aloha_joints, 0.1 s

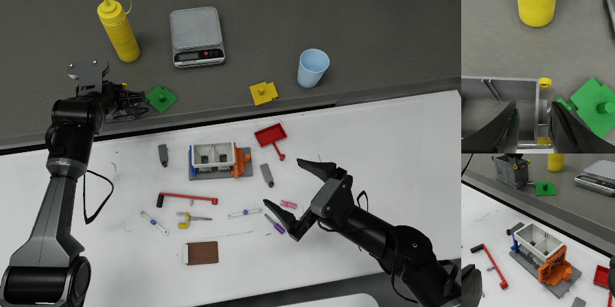R joints 11 66 -36 94 28 -107, 313 -131 231, 70 61 -36, 66 -75 -1, 98. L joints -11 125 -121 4 45 -9, 595 210 201, 70 -3 -71, -4 -100 0, 23. Camera 161 1 794, 38 -5 -92, -14 -99 0
[-0.188, 2.186, -2.116, 0.071, 0.789, -0.159, 0.23, 0.184, 1.159, -0.625, 1.649, 0.492, -1.865, 0.99]

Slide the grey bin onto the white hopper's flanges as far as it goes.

[-0.187, 2.225, -2.148, 0.073, 0.772, -0.160, 0.23, 0.184, 1.159, -0.625, 1.649, 0.492, -1.865, 0.99]
